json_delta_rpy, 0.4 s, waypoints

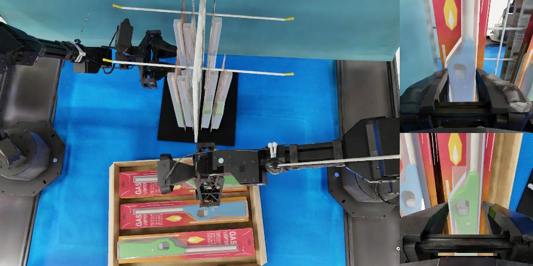R -34 -26 72, -2 10 -99, 99 12 -1, 50. L 264 52 153, -1 -100 4, -100 1 1, 36. Camera -141 -16 916, 27 1 -96, 6 -100 1

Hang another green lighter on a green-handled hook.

{"right": {"position": {"x": -0.3, "y": -0.1, "z": -0.8}, "rotation": {"roll": 0.1, "pitch": 0.1, "yaw": 0.2}, "grip": 0.00}, "left": {"position": {"x": -1.4, "y": -2.1, "z": 0.4}, "rotation": {"roll": -0.2, "pitch": -0.5, "yaw": -0.4}, "grip": 0.71}}
